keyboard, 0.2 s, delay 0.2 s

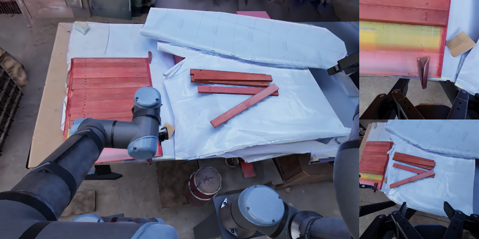R 543 430 492, -29 92 26, 92 19 33, 88. L -39 786 378, 0 100 0, 96 0 26, 88. Camera 870, 9 83 54, 99 -11 0

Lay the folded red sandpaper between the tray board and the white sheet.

L> a1 f12 q1 x32
